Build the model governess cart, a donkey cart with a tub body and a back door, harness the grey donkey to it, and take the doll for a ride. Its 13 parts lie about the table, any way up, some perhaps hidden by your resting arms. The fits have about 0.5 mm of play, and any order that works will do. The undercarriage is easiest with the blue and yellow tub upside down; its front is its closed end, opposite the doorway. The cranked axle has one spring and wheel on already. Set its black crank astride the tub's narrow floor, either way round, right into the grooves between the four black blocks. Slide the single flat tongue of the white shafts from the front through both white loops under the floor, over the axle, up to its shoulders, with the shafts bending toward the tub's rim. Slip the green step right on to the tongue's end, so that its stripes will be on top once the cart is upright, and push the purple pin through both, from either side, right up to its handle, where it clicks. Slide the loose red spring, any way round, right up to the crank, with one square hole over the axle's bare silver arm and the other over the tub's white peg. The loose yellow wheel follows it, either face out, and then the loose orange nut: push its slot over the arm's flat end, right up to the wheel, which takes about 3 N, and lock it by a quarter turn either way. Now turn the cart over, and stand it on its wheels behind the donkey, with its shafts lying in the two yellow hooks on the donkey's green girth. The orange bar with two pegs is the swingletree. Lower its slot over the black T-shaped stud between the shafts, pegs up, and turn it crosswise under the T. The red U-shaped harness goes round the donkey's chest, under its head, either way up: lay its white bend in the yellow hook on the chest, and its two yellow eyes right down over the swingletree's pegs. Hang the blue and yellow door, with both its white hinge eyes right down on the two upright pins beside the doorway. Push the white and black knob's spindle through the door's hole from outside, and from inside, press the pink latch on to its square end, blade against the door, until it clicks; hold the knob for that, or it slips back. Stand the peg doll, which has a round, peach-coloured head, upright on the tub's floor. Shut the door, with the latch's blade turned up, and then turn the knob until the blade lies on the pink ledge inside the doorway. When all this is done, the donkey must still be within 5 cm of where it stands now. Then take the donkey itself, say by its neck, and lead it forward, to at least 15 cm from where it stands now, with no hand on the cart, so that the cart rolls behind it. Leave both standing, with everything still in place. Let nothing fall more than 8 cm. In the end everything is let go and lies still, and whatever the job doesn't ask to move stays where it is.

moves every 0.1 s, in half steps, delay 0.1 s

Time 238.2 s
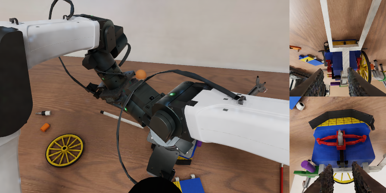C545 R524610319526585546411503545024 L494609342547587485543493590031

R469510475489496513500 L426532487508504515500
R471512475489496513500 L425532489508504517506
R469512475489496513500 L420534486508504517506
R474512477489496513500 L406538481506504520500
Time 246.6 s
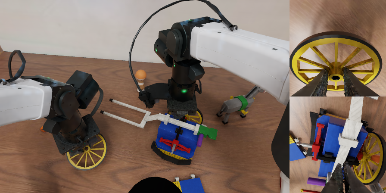C545 R527607335506600502510497599000 L463626320505599516585487550019

R480502506495512511500 L534480501548520517490
R485502508497508508500 L536478500550518515490
R485504508497506508500 L536476502552516513490
R488504505497504506500 L537476504551514509490
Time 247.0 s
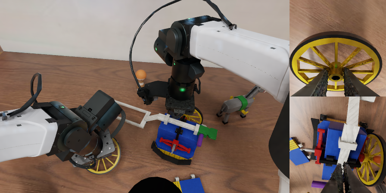C545 R525607335503600501516499599000 L474627317506593537594482530019

R492502505 L537474506553512507490
L537474506553512503490
L537474504552512501490
L537472504550510497490
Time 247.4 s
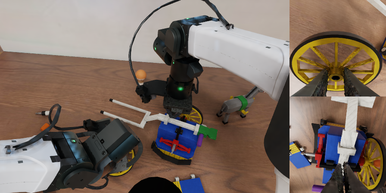C545 R524607336501600500517500598000 L484627314513582556596476512019

L539472504550508495490
L539474504548508493490
L534480503546506495490
L534484503542506494490
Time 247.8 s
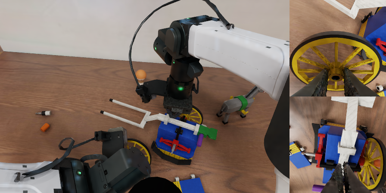C545 R524607336501600499517501598000 L494625312526567569594467496019

L534484501542506494490
L534486501539506492490
L536488498537506492490
L536490498535504492490
